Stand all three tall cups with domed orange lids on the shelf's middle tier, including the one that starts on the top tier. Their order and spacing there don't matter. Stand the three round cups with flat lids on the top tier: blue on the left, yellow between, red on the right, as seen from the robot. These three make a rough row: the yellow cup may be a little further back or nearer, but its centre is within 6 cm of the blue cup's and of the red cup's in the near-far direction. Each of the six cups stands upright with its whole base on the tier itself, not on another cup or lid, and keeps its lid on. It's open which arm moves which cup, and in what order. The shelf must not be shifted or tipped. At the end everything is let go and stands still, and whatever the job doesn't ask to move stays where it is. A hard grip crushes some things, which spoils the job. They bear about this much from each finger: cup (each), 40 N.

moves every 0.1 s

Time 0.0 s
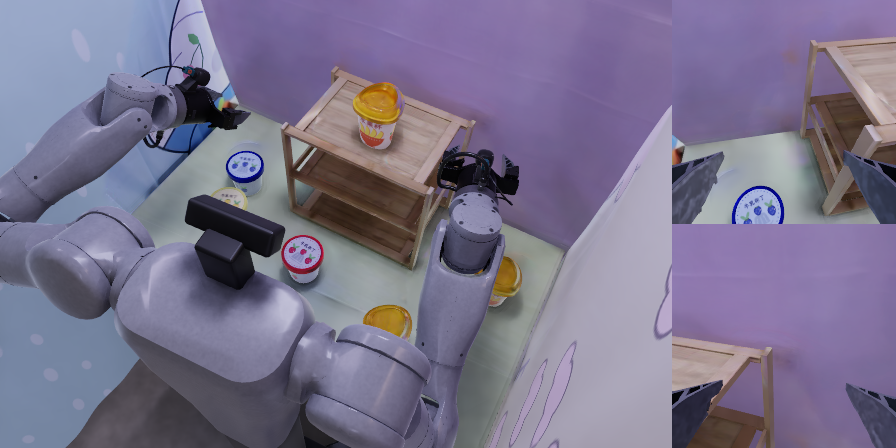C556 R575693426527525593596500472082e538719303 L453694457552557563577500436083e365676364

L512500494501501499500
L524499489502503498500
L532499484505505496500e497490503
L532499484507504494500e497493500
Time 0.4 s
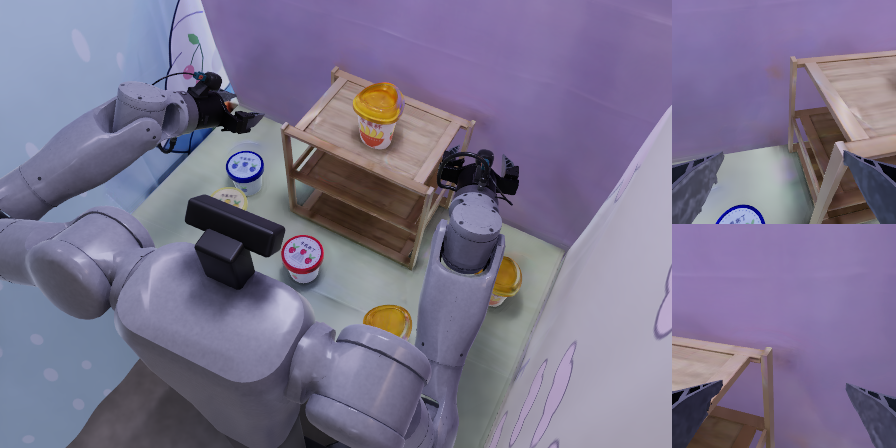C556 R575693426527525593596500472082e538719303 L462692453557550565575500434083e365675365

L532505482507504493500
L533504482508504492500
L533503482507504492500
L533501482506504493500
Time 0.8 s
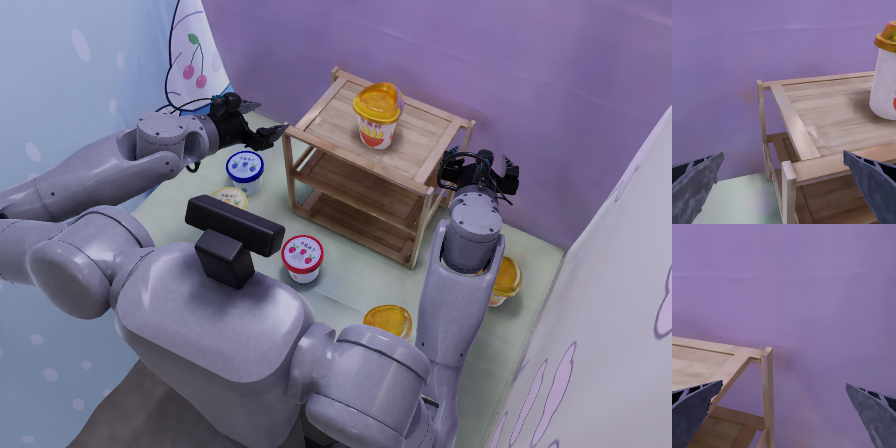C556 R575693426527525593596500472082e538719303 L475693447565535567572500430083e366677365

L533501484506504493500
L534500484506504493500
L534500484505504493500
L535499484505504493500
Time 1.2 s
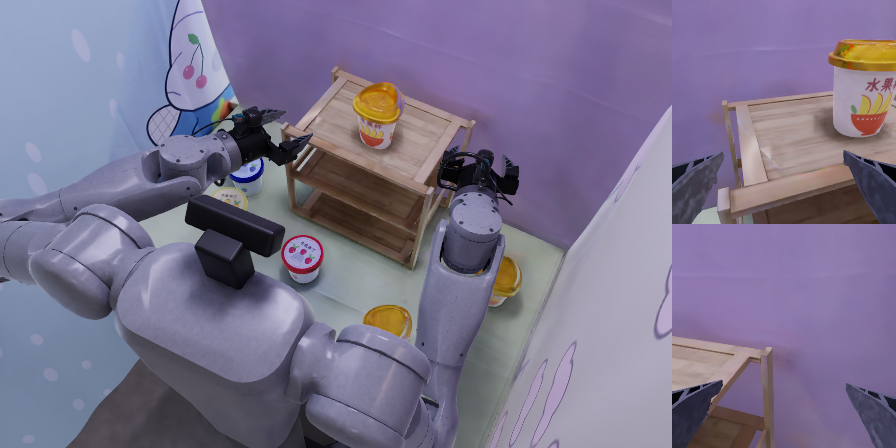C556 R575693426527525593596500472082e538719303 L488692442571522567568501427083e370684368

L535499485505504493500
L534499485504504493500
L521500491502502496500
L519500492502502496500
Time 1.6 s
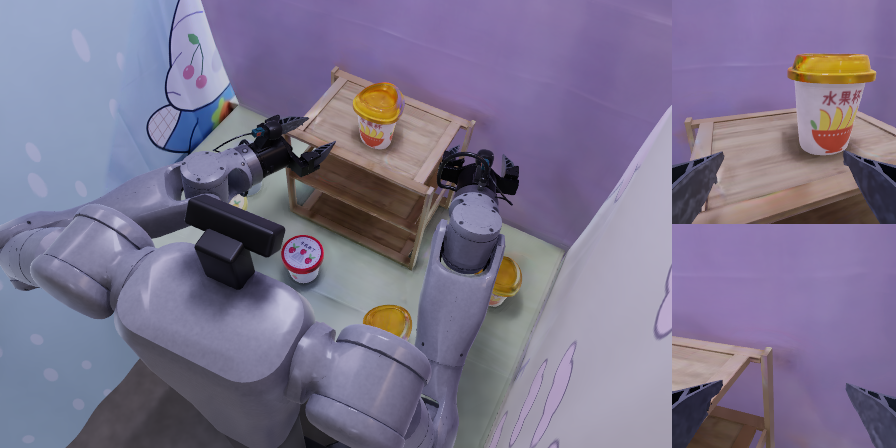C556 R575693426527525593596500472082e538719303 L499692437575513565565501424083e377693369

L520499492503502496500
L521501491502502496500
L517500493501502497500
L514500494501502498500
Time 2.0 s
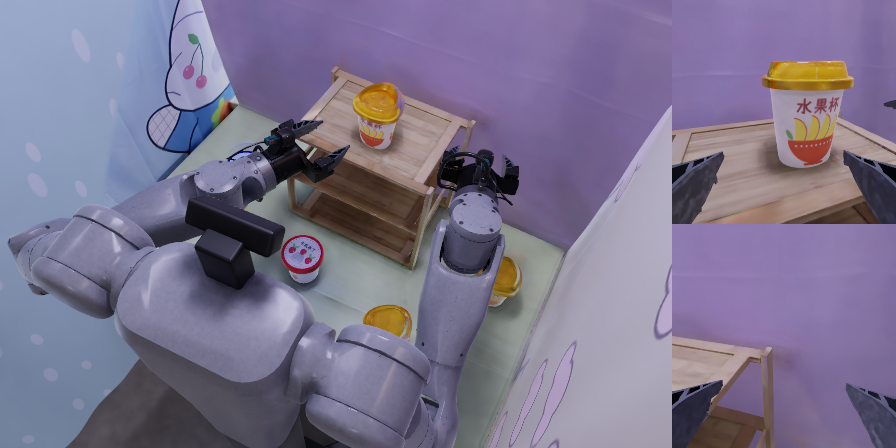C556 R575693426527525593596500472082e538719303 L506692435577508563564500423083e382698369

L512499495
L509500496501501498500
L507500497
L507502496
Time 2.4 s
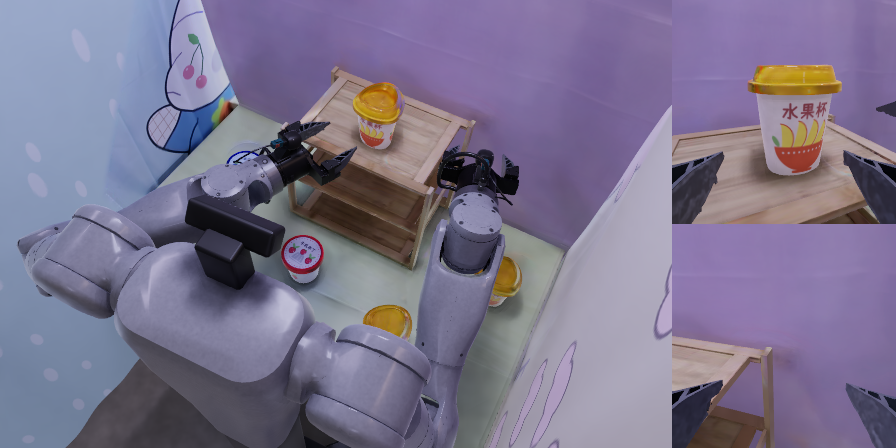C556 R575693426527525593596500472082e538719303 L509691433578505563563500422083e385701370

L508501496500501499500
L507501497
L506500498501501499500
L504500498
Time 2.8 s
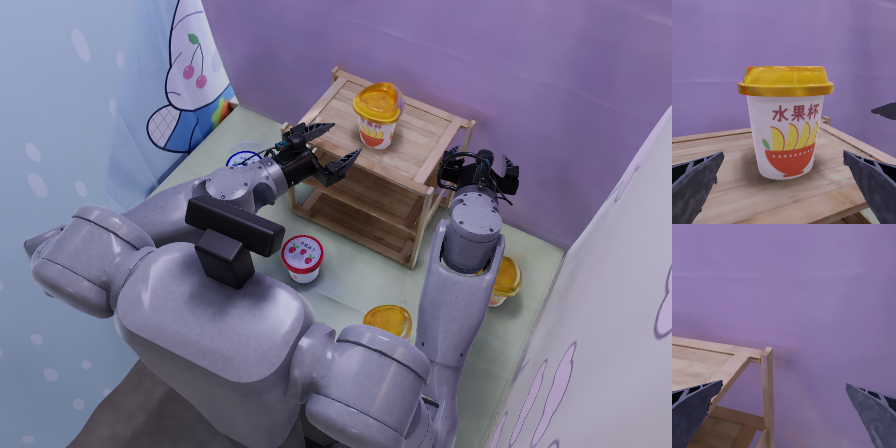C556 R575693426527525593596500472082e538719303 L511691433578504562562500422083e387702370

L502501498
hold
hold
R502506488500506500500 L511502507
R504511476500512500500 L521503515
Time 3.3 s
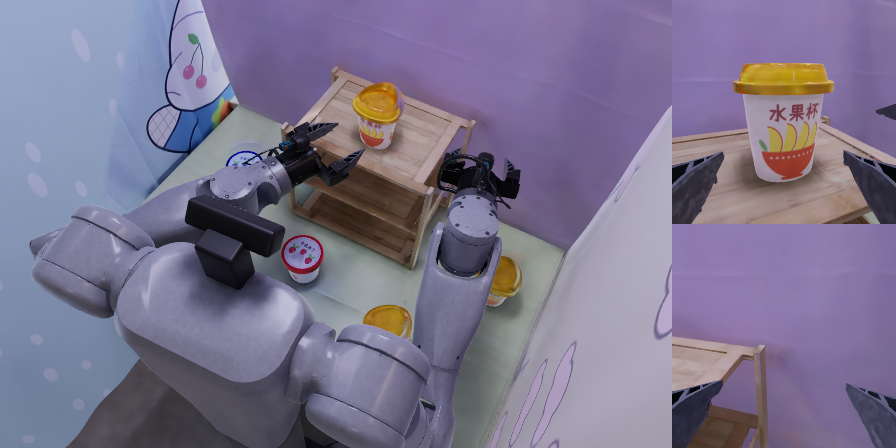C556 R577694423533524591594500466082e535720301 L514692434578504562562500422083e390703371

R501516470501514500500 L527503520
R500518468501514500500 L529502521
R498521468501514501500 L527502520
R498521468502514501500 L525502519
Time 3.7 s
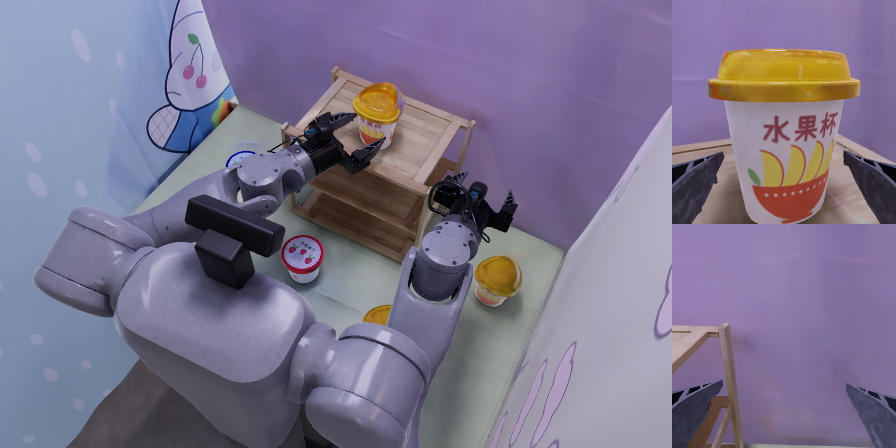C556 R578700410552521583585499447082e521722291 L525693443578503562562500422083e401707376

R495523470501513500500 L519502514
R494525471501512500500 L514501510
R491527473501510500500 L508501505500500500484
R490529474501509500500 L503501501500500500484
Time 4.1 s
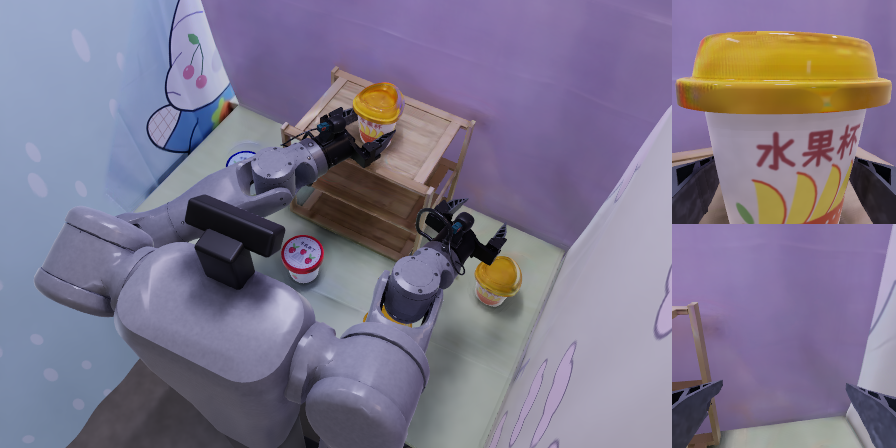C556 R577708399566518573574500433082e509720281 L529694446578503562562500422074e406707379

R489531476500507500500 L501501499500500500491
R490533477500505501500
R492533478500502500500e492489473 L496492492
R493534479e497489473 L491484485500499500500
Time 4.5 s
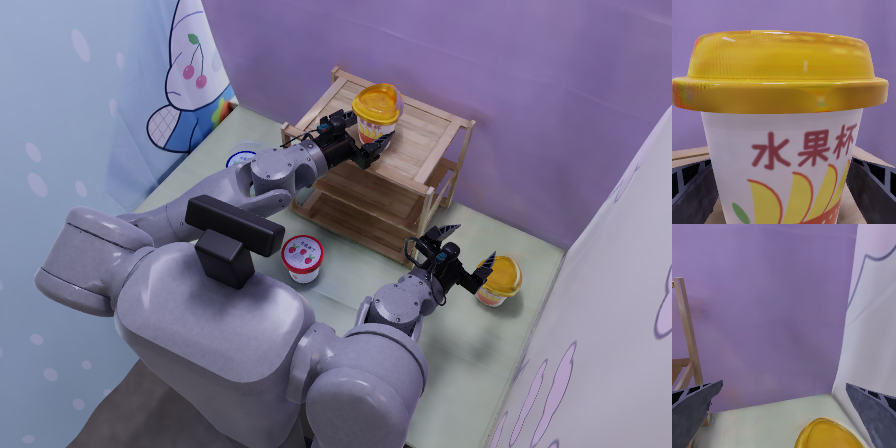C556 R574719390570516569570501429082e503716272 L528693444578504562562500422071e406708378

R495535480499498499500 L485481479500498499506
R498535480500496499500 L481483477501497499500
R503536480499494499500 L480489474500497500500
R506536481499493499500 L480491473500496500500
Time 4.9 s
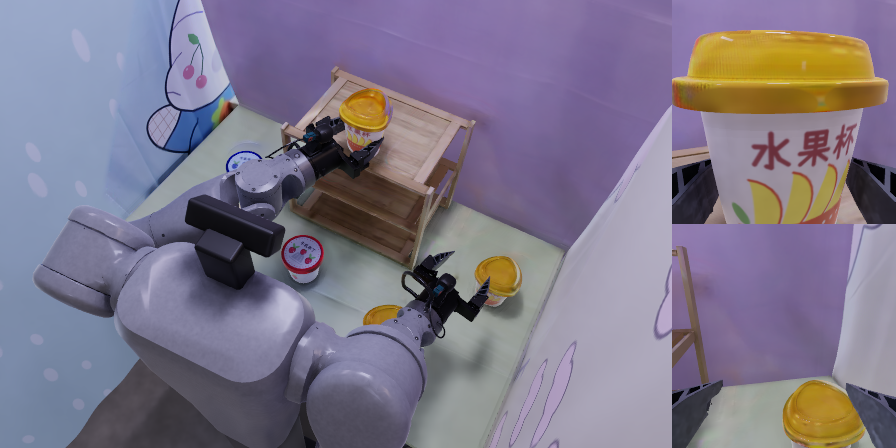C556 R573732383565514574575501434082e506712262 L521688434575504566566500425071e400708373

R509534483499492499500 L480493473501496499500
R511534484499491499500 L480496472501497499500
R514533486500490498500 L481502472500496500500
R516534487500489498500 L481506471500496500500
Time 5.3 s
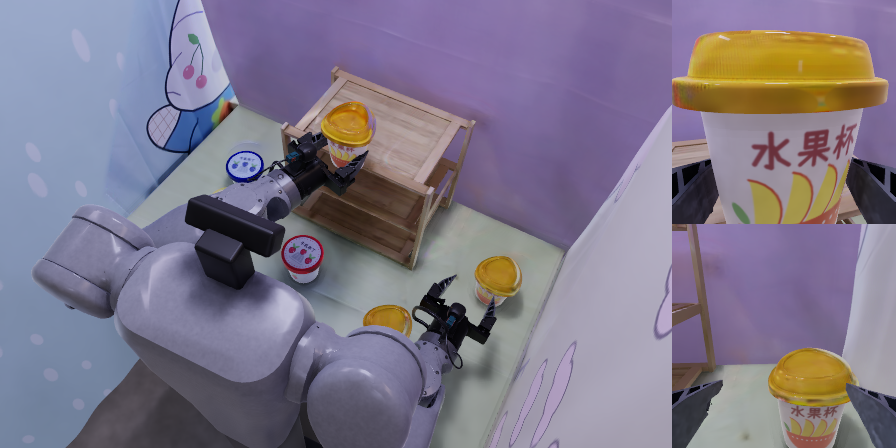C556 R577745378555512583583501445082e513710258 L513687424571503571571501429071e394709366

R518533488499489498500 L483514473499496500500
R519530490499489498500 L484520477499496500500
R517524493500491499500 L488527483499496500500
R516519494500493499500 L491531487499496500500
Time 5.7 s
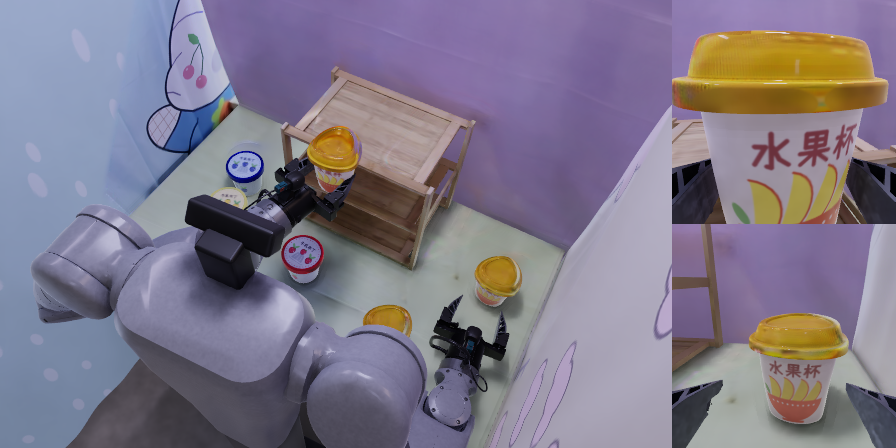C556 R583756375542511590591501458082e523710258 L508695416566503575575500434071e388708359

R511513497500495499500 L494535493499496501500
R510511498500496499500 L496536496499496501500
R506507499500497499500 L497535499500496500500
R505505499500498499500 L498534500500496500500
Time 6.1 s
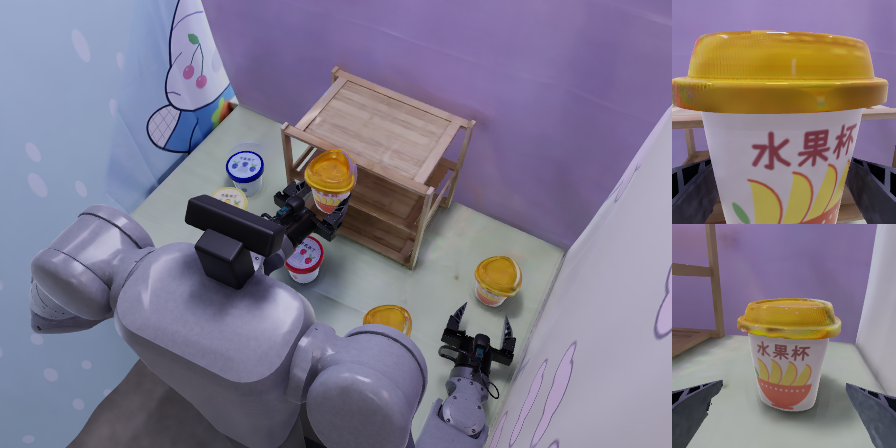C556 R586760374537511592593500463082e527710259 L506709415561503579579500439071e388709354

R503502500 L499521500
R502501500 L500517501499498500500
L500516502
L500519502500498500500
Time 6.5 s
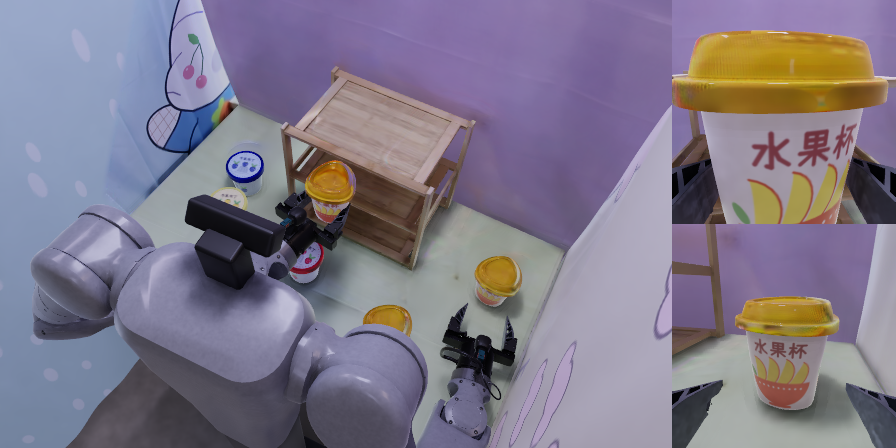C556 R586760374537510592593500463082e528710260 L506717416559504581581500441071e389711352

L500515501
L501512501500498500500
L501509501
L501506500
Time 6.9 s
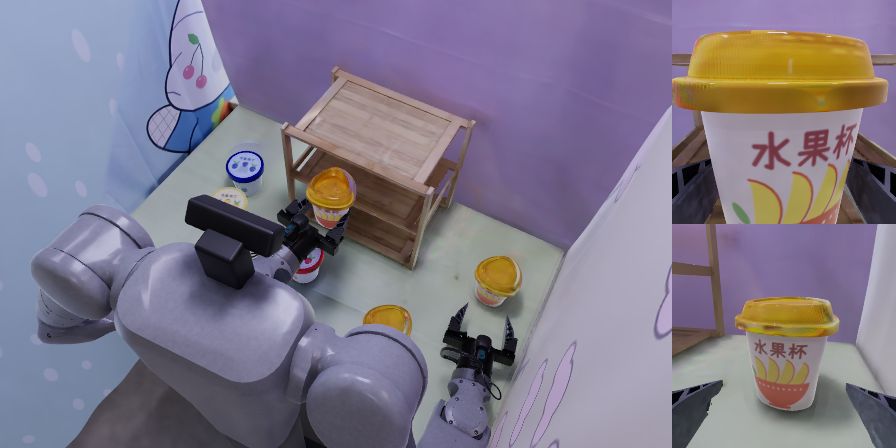C556 R586760374537510592593500463082e528710260 L506722417557504582582501443071e391712351

L500504501
L500505501500499499500
L500505501
L501504500
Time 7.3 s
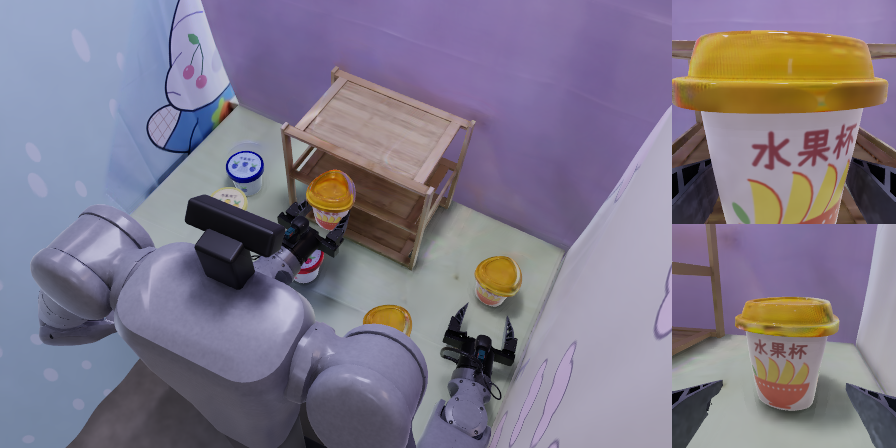C556 R586760374537510592593500463082e528710260 L505725417556504582583500443071e392712350

L501503500
hold
hold
L501498500
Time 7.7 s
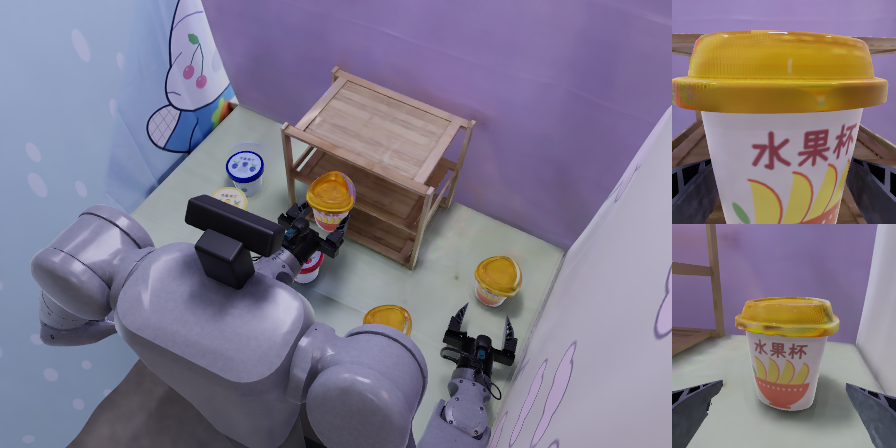C556 R586760374537510592593500463082e528711260 L506726417556504582583500444071e392713351

L501498500
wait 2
R505501511 L507498511500499500500
R510502523 L513498523
R513501531 L516496532501498500500
R514501532 L516496535
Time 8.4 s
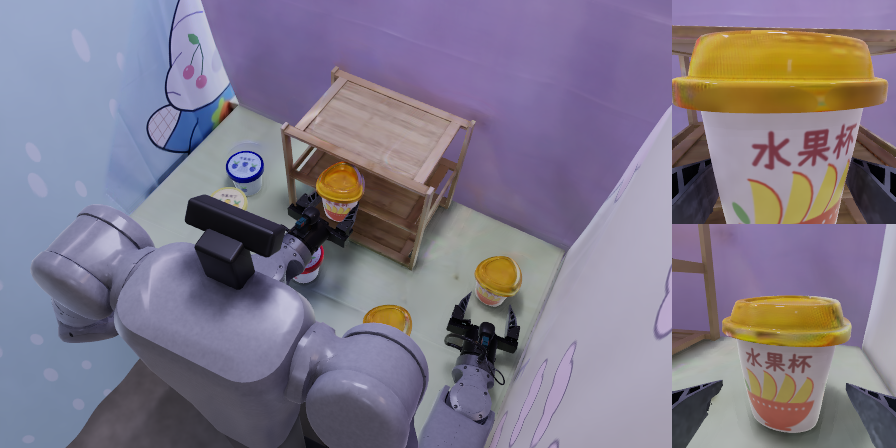C556 R590761382536510593593500463082e531714266 L511726425556504583583500444071e398715354

R513501530 L517497534
R512501529 L516497534501498499500
R508502522 L517498535
R505501516 L517498535500497500500
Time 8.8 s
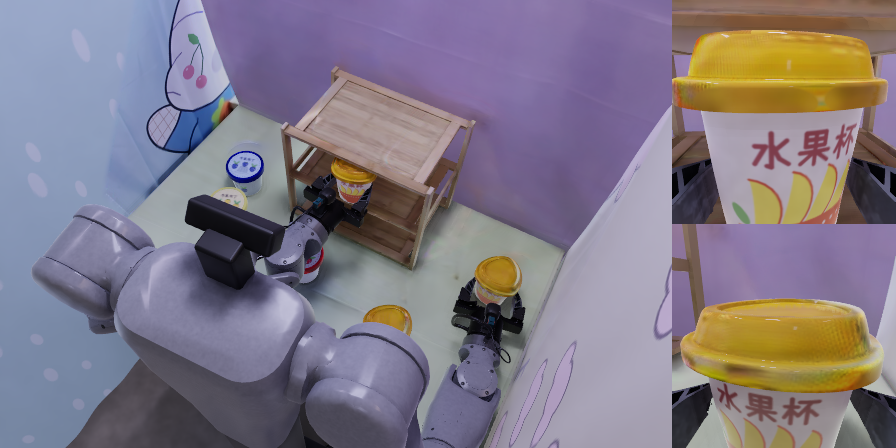C556 R594762392537510592593500463082e534716275 L518726437555504584584500445071e408717359

R502502508500500501486 L516498535
R500501504500500501486 L517500534
R499501501499500501491 L515501533501498500500
R499501500499500500494 L515500532
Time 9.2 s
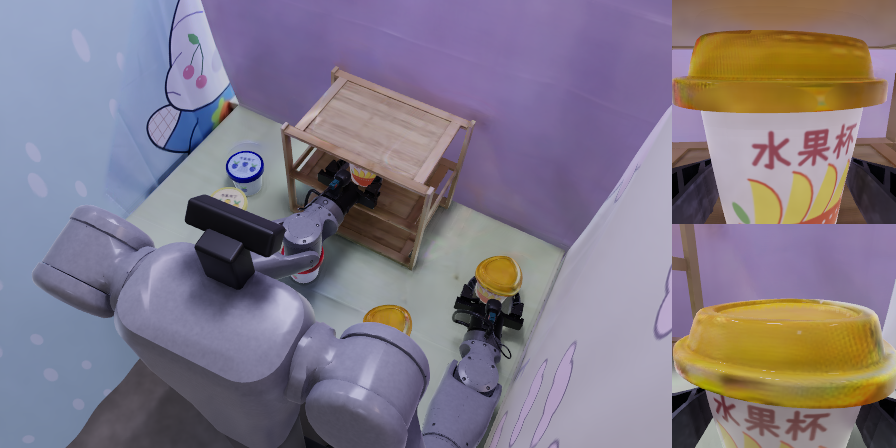C556 R595762393536510593593500463074e535717276 L525727450553504585585501447071e418718365

R494490499500500500494 L512499526
R489479498500500500494 L509498521500498499500
R483471498501498500504 L506498516
R480470498 L505497514
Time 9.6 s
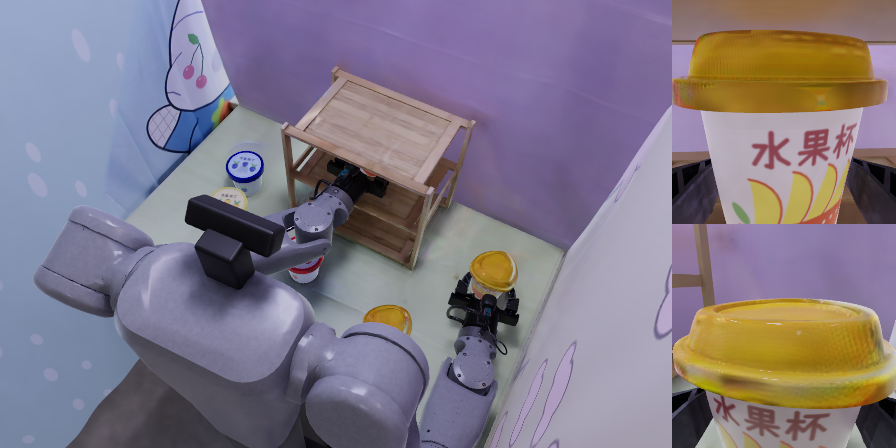C556 R589755393535511593593501465074e533715271 L529727456552504585585500448071e424717368

R477473497500498499500 L502500511
R474475497500497499500 L501502508
R473477496501497499500 L500502505500499500514
R473478496501497499500 L499499503500499500512
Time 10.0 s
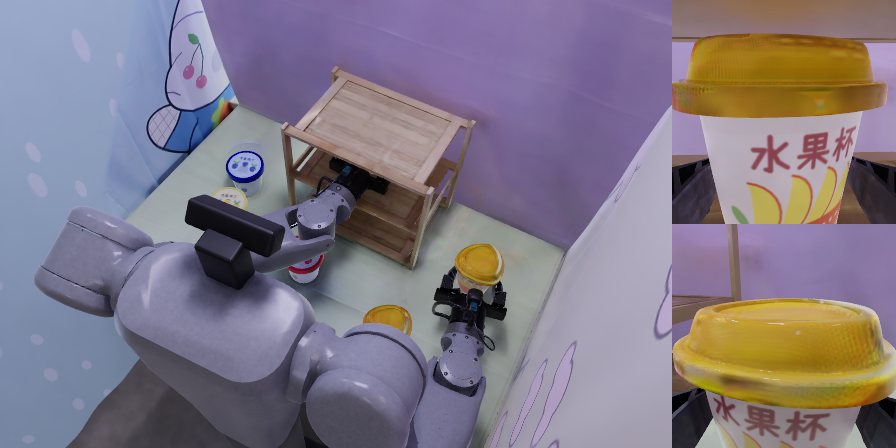C556 R579746392532511594595500468074e529712264 L530728458552503585585500448078e426716369

R471480496500496500500 L498500502500499500508
R470480496500496500500 L498501502
R470480496500497500500 L491501491
R470480497501497500500 L485501481
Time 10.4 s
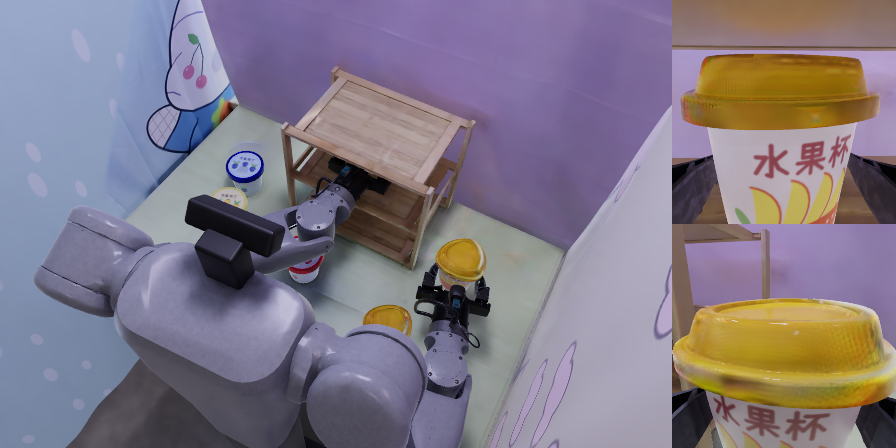C556 R568739390527511596596500473074e526709258 L529726456551502586586500449082e424717368

R469480498501497500500 L481504473
R469481499500497500500 L480504470
R469481500 L478506471498500501500
R469482501501498500500 L475507474498499501500
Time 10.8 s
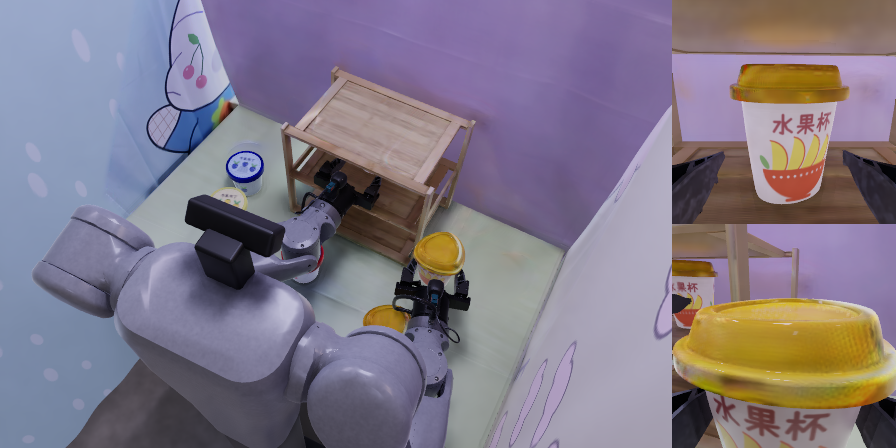C556 R556732390524511596597500476074e523707254 L521726446551503586586499449082e415718362

R468483503 L472507477499497502500
R469484506 L470508480498496502500
R469484510 L469509481498496501500
R470485513 L467508483498495501500
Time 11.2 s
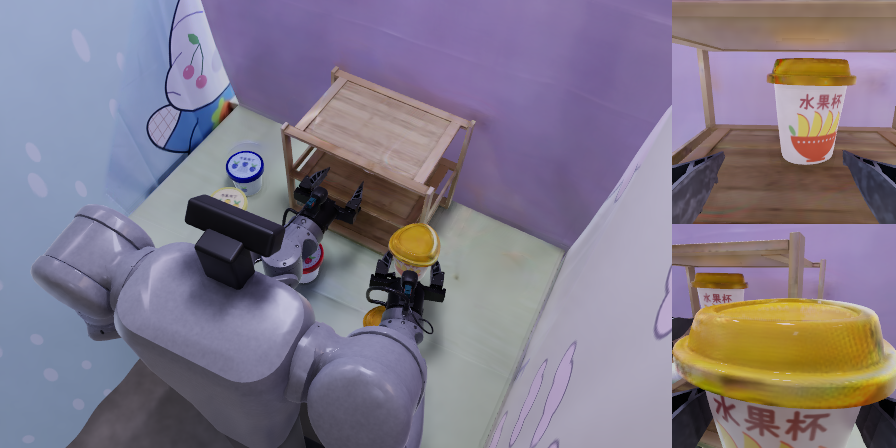C556 R543728392523512597597499477074e518707254 L509728438546504589589499454082e405718355

R473485516 L466508486498494502500
R475485518 L467508487498494502500
R481487517 L467510487498495501500
R485489515 L467510487499495501500
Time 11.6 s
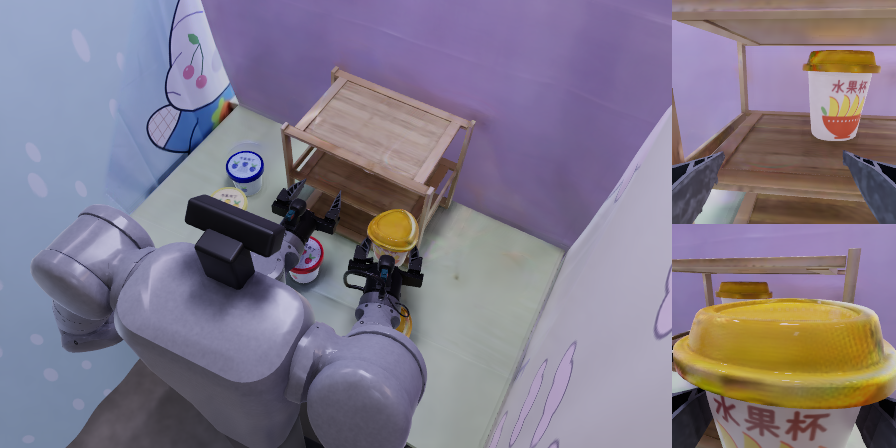C556 R534724398522512597597500477074e515710258 L497730432539506592592499461082e397716349

R490492511 L466512488499494502500
R492494508501501500500 L466512488498494501500
R495495506 L466513489498494501500
R496496505 L467514489498495502500
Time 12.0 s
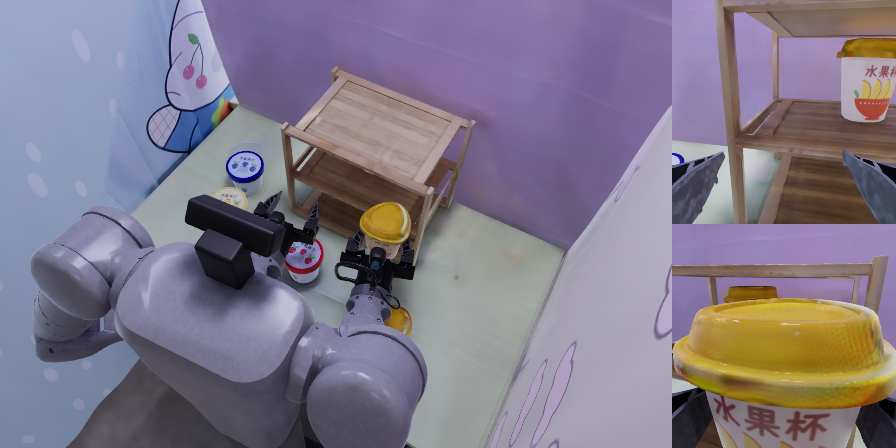C556 R530723401523511597597500477074e513712260 L484734428531508595595499469082e390712343

R499496503 L467515489498495502500
R501497502 L467515490499494501500
R501497501 L467517491499494501500
R501497501 L467519492498495502500
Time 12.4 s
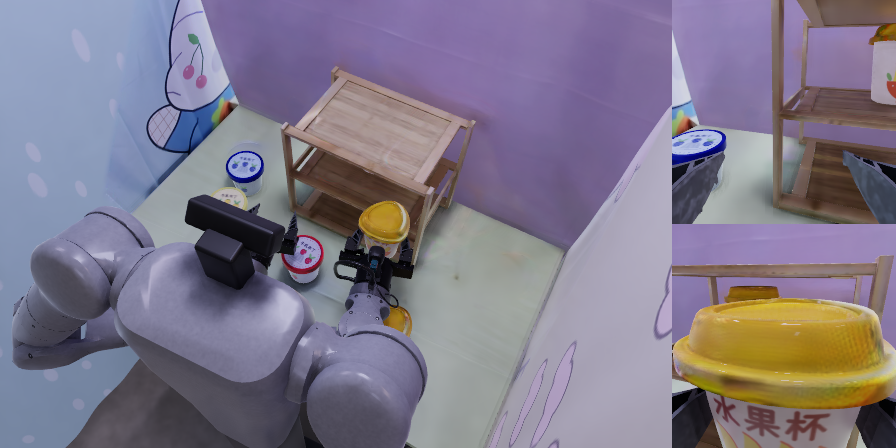C556 R530723402523511597597500477074e513712261 L472739424523510597597499477082e385709339

R501496501 L468520493498495502500
R501496501 L468521494499494501500
R501497500 L469522496499494501500
R501498500 L469523497498495502500
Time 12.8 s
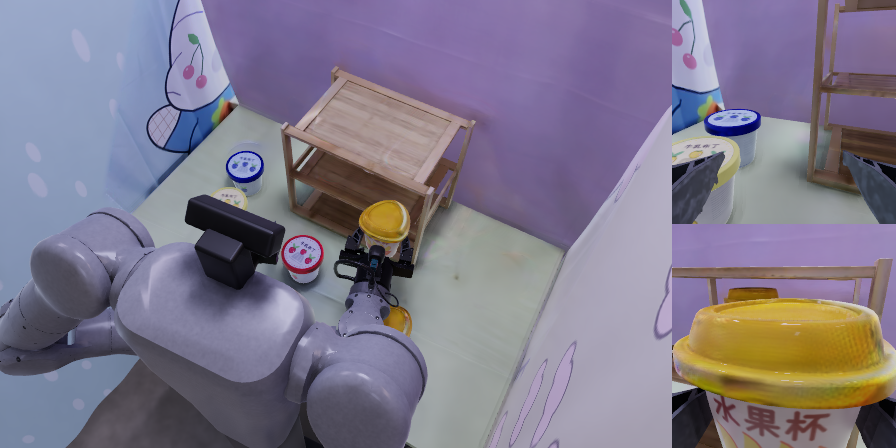C556 R530723402523511597597500477074e512712261 L460747421516511598599498484082e382706336

L470524498498495502500
L470524499499495502500
L481516500499497501500
L484514500499497501500
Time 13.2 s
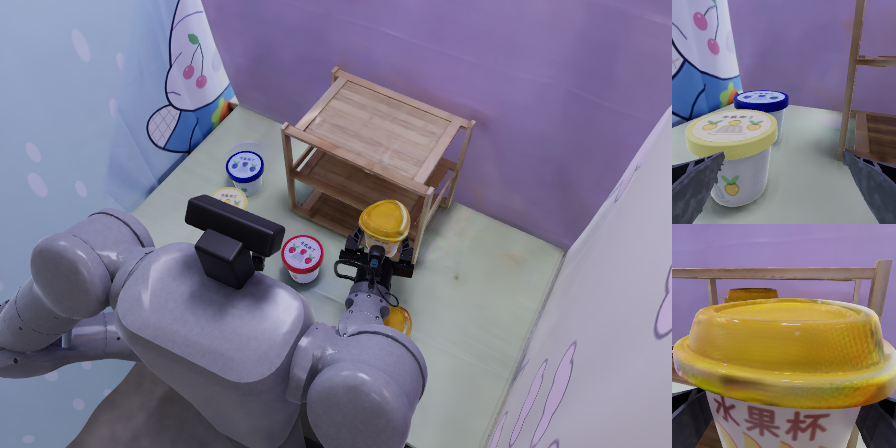C556 R530723402523511597597500477074e512712261 L451754421511512599599499489082e380705335

L483514501499497501500
L482516500499497501500
L485513500
L488511500499498501500
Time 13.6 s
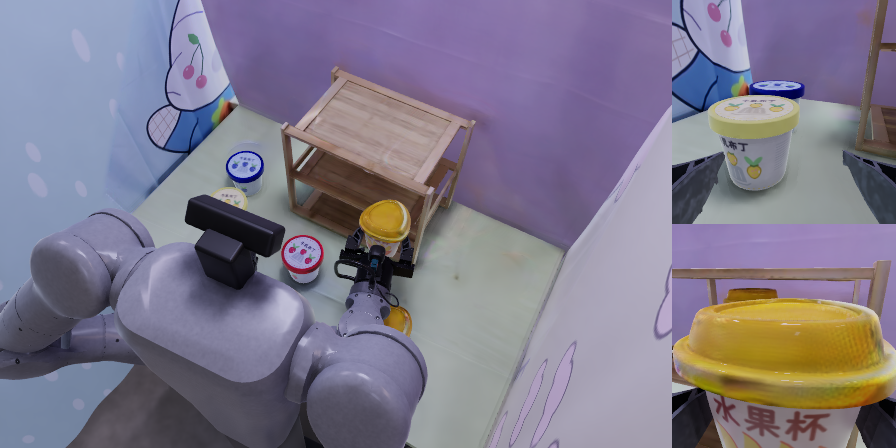C556 R530723402523511597597500476074e512712261 L446759421508513599600499492082e380705334

L489509501
L492507501
L493506500500498501500
L493506500
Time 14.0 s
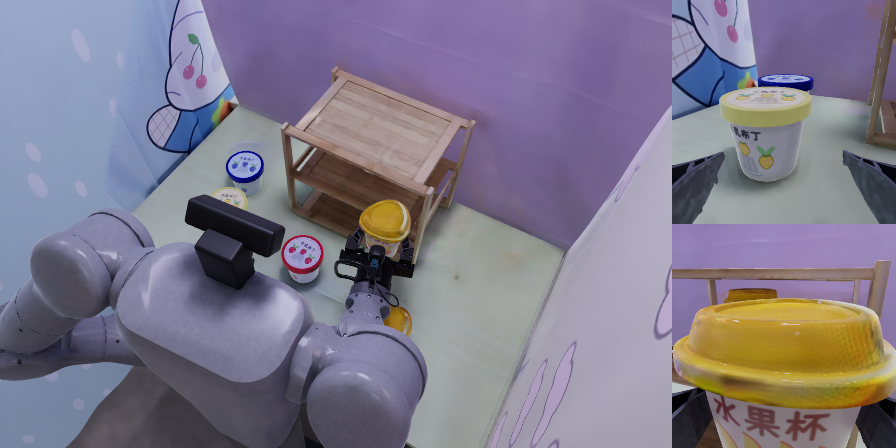C556 R530723402523511597597500476074e512712261 L444761421506513599600500494082e380705334

L493506501
L493505501
L494505501499499500500
L495503501
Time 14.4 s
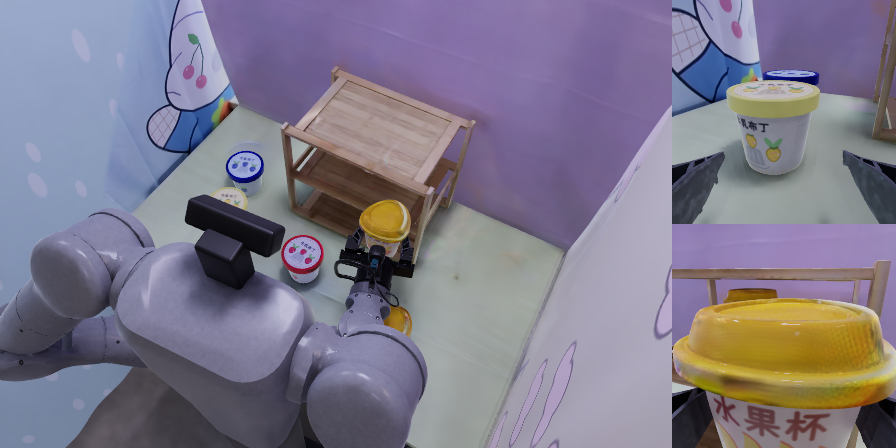C556 R530723402523511597597500476074e512712261 L442763421505514599600499495082e381705334

L497501501
L498501501
L498501500
L498501500
L498501501
L498501500
hold
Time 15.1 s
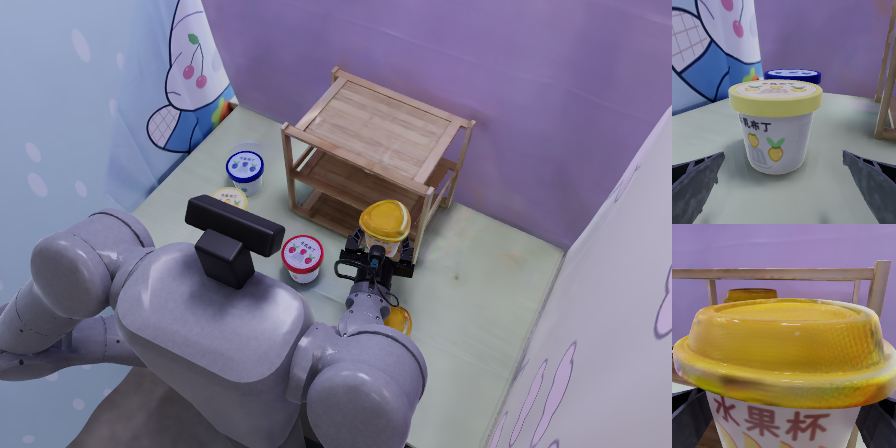C556 R530723402523511597597500476074e512713262 L442763421505514599600499495082e381705334

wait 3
R502500512500502500500 L498502513
R505500523500503500500 L496504526
R506499531500503500500 L497501535
R507499533500503500500 L500501537
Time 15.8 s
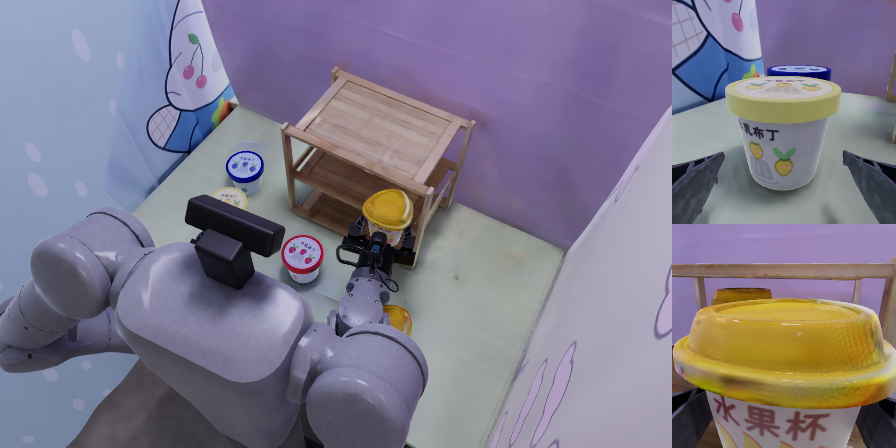C556 R533723410527511596596500473074e511717270 L440765431505515599600500495082e382706338

R507499534501503500500 L502500535
R507499534501503500500 L502500533
R506500533500503500500 L502500524
R506499533500503500500 L502500518
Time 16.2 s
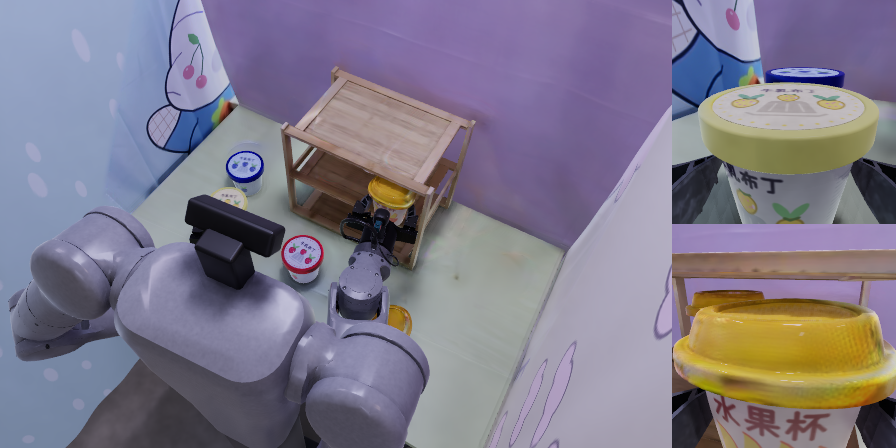C556 R536723423532510594595500468074e510721284 L440766442505514599600500495082e384708343

R505499529500503500500 L502500509501500500488
R504499525 L502499504501500500488
R502500519500502501500 L502499501500500499493
R502500516 L502499500
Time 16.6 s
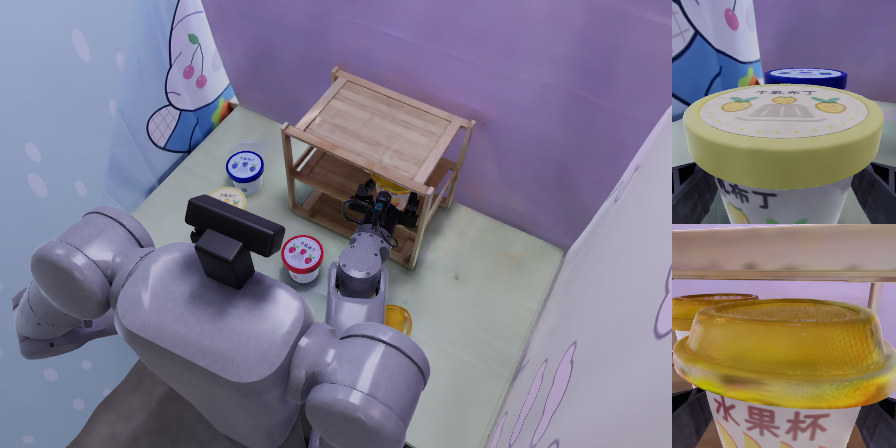C556 R538723432535510593594500465074e510722293 L440766443505514599600500495074e385709344

R501503511 L506487498
R501507507 L511475496
R501509503 L514467495501501500506
R500510501 L515466493
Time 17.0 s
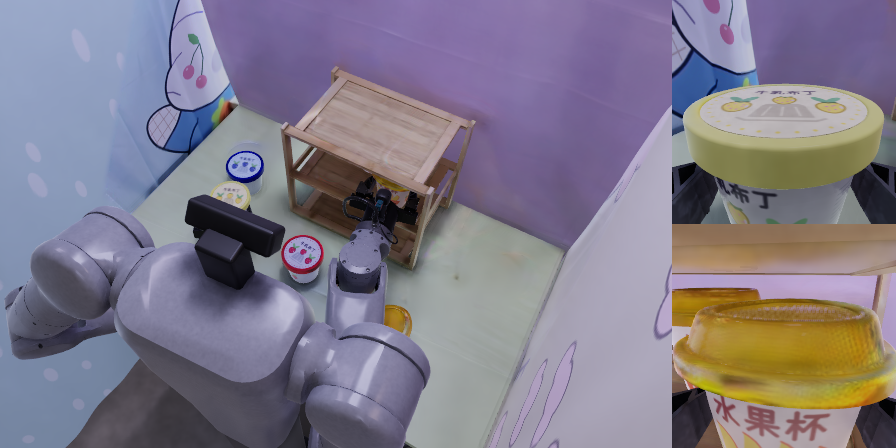C556 R538725434535510593594500465074e510723296 L444757441505514599600501495074e383707343

R499506501499500500514 L516466493501502499500
R499503500499500500509 L517467493
R499503500499500500507 L517467492500502499500
R499504500 L518467492500503499500
